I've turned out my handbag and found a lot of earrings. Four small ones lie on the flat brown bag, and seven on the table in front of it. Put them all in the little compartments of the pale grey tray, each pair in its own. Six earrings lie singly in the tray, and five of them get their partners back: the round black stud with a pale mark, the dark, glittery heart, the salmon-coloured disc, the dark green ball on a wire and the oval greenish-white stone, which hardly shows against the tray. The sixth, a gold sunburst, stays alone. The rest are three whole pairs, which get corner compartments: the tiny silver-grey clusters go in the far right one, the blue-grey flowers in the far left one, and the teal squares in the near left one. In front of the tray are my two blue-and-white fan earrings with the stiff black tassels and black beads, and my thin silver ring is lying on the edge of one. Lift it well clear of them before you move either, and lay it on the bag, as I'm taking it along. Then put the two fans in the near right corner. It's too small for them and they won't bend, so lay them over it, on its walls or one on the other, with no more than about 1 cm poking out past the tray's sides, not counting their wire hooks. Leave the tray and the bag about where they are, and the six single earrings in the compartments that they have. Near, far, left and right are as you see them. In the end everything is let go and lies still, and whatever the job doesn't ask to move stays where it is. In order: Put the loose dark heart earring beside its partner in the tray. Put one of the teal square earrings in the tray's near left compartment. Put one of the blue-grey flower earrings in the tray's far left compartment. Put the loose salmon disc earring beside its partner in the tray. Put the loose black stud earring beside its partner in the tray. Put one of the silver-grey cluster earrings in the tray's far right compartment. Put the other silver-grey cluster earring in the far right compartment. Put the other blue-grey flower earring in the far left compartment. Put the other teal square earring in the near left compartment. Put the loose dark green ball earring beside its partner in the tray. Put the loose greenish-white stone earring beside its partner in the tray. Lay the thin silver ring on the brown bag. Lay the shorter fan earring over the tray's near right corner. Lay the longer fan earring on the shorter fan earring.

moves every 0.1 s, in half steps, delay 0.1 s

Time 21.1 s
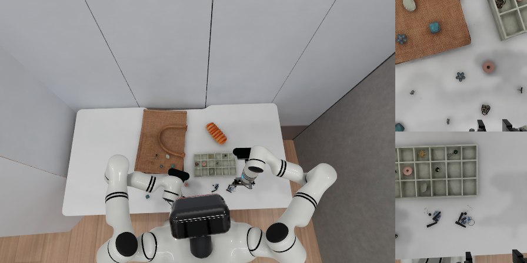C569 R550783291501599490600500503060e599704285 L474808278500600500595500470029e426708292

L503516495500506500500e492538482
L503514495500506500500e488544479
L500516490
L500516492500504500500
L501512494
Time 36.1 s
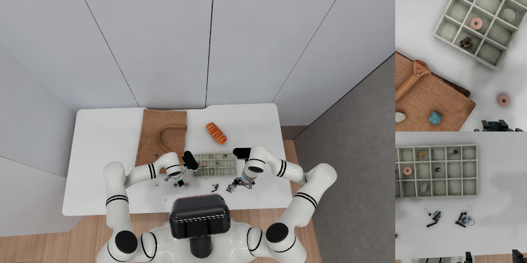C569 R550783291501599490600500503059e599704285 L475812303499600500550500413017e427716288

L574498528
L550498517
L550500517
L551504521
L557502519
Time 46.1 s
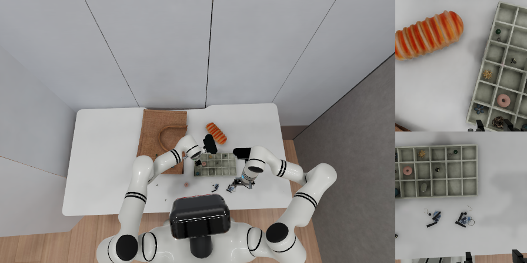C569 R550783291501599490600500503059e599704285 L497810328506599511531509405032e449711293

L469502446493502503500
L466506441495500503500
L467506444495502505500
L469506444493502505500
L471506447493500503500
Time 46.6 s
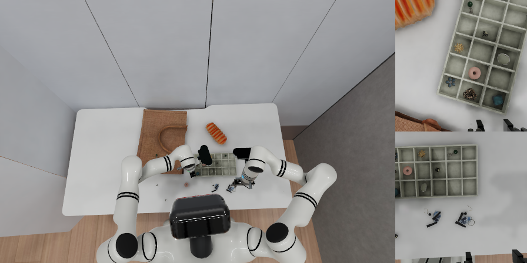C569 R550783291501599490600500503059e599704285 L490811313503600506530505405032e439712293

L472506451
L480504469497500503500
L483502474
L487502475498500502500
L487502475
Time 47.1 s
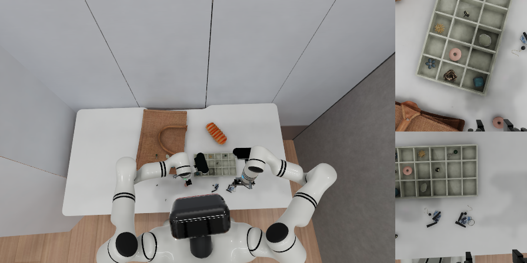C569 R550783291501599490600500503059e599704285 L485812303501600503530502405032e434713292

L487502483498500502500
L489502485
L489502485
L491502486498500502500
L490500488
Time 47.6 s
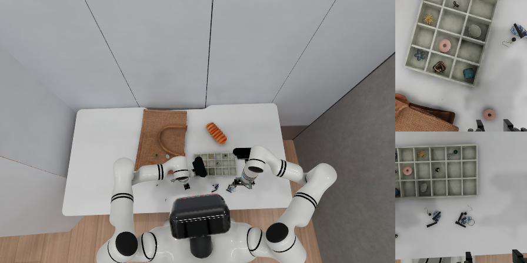C569 R550783291501599490600500503059e599704285 L483813299501600501530501405032e432714291

L492500488
L493500492
L496500499
hold
hold
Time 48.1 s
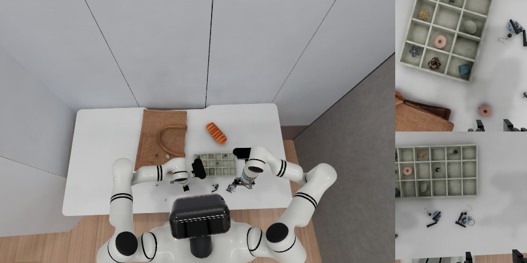C569 R550783291501599490600500503059e599704285 L481813297500600500530500405032e431715290

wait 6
L503520503
L507536504
L511538496
L511524496
L509520498
L507520497
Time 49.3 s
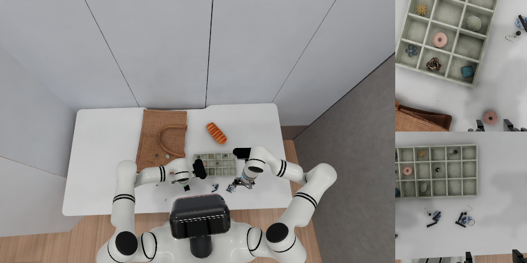C569 R550783291501599490600500503059e599704285 L482819298500600500530501405032e433718289

L505520495
L505516497
L505516497
L507516497
L505512497
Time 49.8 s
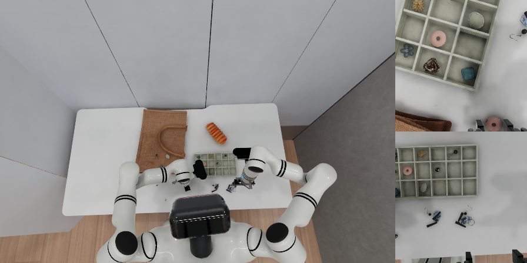C569 R550783291501599490600500503059e599704285 L483824298500600500530500405032e435720288

L505508497
L503506497
L505504497500500500468
L504502499500500500468
L504500499498500500480
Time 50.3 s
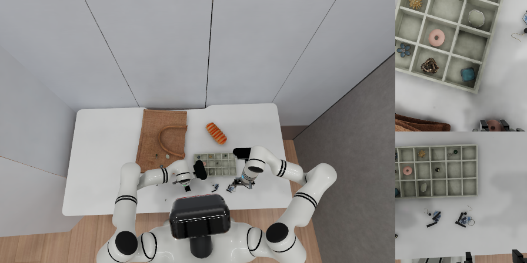C569 R550783291501599490600500503059e599704285 L483825298500600500530501405020e436721288

L502500498498500500480
L502500498500500500480
hold
hold
hold
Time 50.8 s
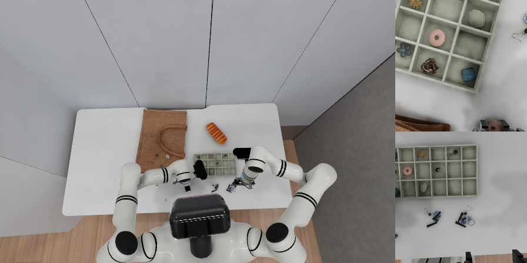C569 R550783291501599490600500503059e599704285 L483825298500600500530500405020e436720289

hold
L504468501500500498490
L507436504503500497490
L528430539507500495490
L548438564510502494490
L555464567510500494490
L549486558507500495490
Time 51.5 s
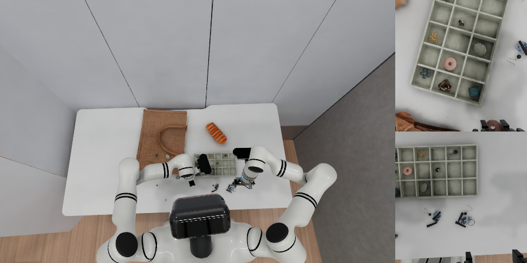C569 R550783291501599490600500503059e599704285 L490812305504600504530503405020e437714291

L550496554505500495490
L534498534
L532500531505498497490
L536504534
L539502537505498497490
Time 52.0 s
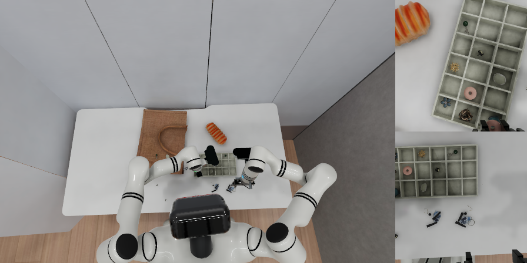C569 R550783291501599490600500503059e599704285 L500812316507599508530506405020e447713292

L532502530505498497490
L524500522
L515508516
L510514510500500498490
L509514506
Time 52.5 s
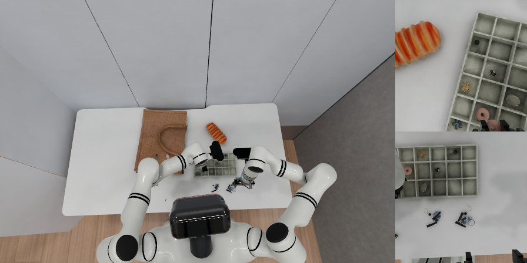C569 R550783291501599490600500503059e599704285 L506814323509599511530508405020e455714291

L507512506
L507510506502498498490
L509510506
L505508505
L502506502500500498514e505492503
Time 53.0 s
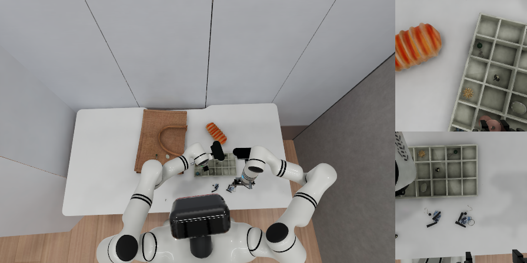C569 R550783291501599490600500503059e599704285 L508817324509599512530509405020e457715290

L502504500500500498507e503490505
L497500505
L499498506
L499500504
L499500504
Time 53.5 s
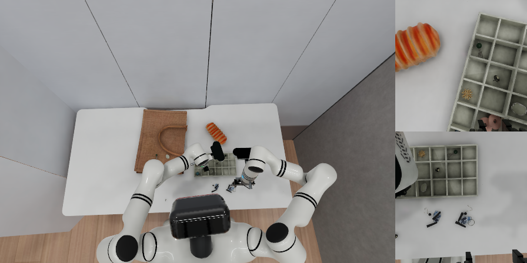C569 R550783291501599490600500503059e599704285 L508817324510599512530509405028e457714290

hold
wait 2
L498480498498492500500
L497460493498482500500
L494462490498474500500
L493474486498468500500
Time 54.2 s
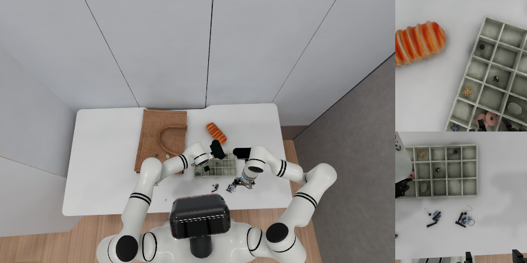C569 R550783291501599490600500503059e599704285 L508813323509599512540507409028e456712291

L490484479498466500500
L489490475498466500500
L485498474498466502500
L487500475496466501500
L487502473496466499500
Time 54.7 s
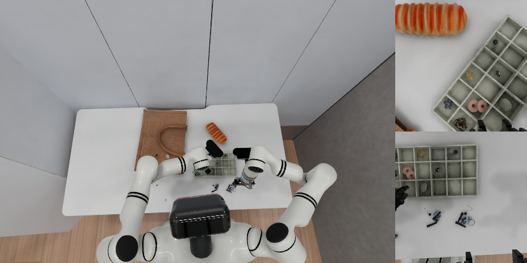C569 R550783291501599490600500503059e599704285 L507810317506599512568504427028e453710293

L490504471498464500500e493494503
L488504471498464500500e495494503
L491500474498466500500
L489502475496466499500
L487504473496466499500
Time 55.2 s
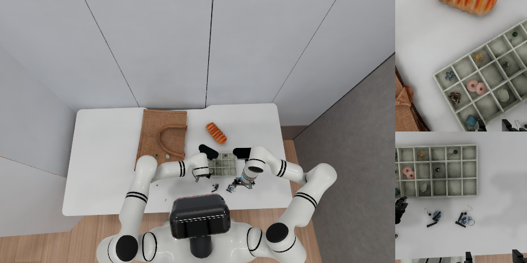C569 R550783291501599490600500503059e599704285 L505810310504599511589502454027e452710293

L490504471496466499500
L490504471496466499500
L490504469496464499500
L490504469496464499500
L492504470496466499500
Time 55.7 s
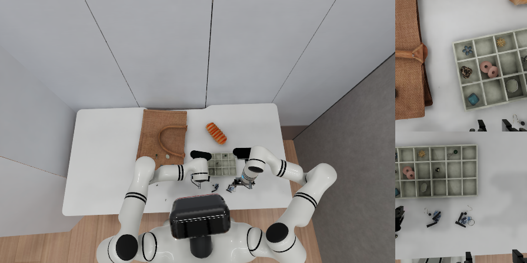C569 R550783291501599490600500503059e599704285 L502811303502600509599500487027e450713292

L492504472496466499500
L490504469496466499500
L490504469496464499500e498502500
L490504469496464499500e498502500
L491502474498466500500
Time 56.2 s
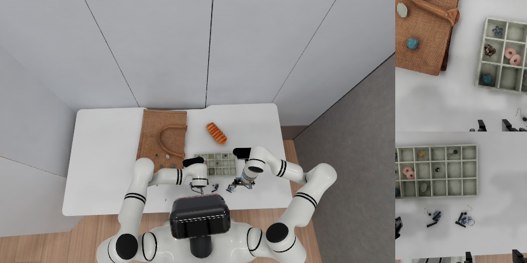C569 R550783291501599490600500503059e599704285 L500812295500600505597498525027e448715291

L489504473498466500500
L490504469496466499500
L490504469496464499500
L492504470496464499500
L492504472496468499500
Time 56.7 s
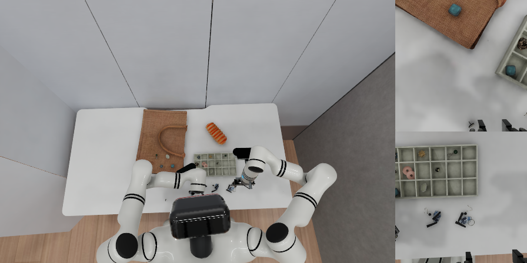C569 R550783291501599490600500503059e599704285 L498812289500600503585499553027e447718290

L493502476496474499500
L494502480498478500500e496500501
L498502489498488500500e501492504
L497500493500492500500
L495500493500484500500
